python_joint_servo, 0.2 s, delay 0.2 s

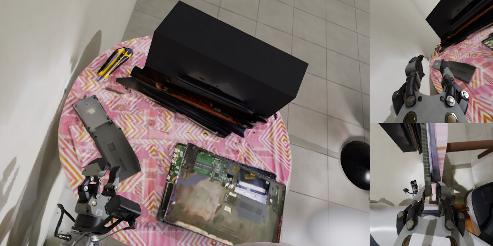R joints -137 -90 119 -82 28 -49 69, 76 -273 23, 88 45 -16, -16 -5 -99, 23. L joints 124 -63 -73 -117 120 22 12, 321 167 184, 95 -31 1, -23 -71 -66, 39. Camera 151 201 868, 36 -29 -89, -11 -96 27
right.servo_j([-2.391, -1.575, 2.080, -1.427, 0.483, -0.863, 1.208])
right.gripper.move(0.023)
left.servo_j([2.159, -1.107, -1.275, -2.046, 2.086, 0.379, 0.206])
left.gripper.move(0.039)

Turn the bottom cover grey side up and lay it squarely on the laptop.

right.servo_j([-2.428, -1.590, 2.082, -1.502, 0.475, -0.828, 1.194])
right.gripper.move(0.000)
left.servo_j([2.157, -1.109, -1.269, -2.040, 2.108, 0.389, 0.204])
left.gripper.move(0.038)
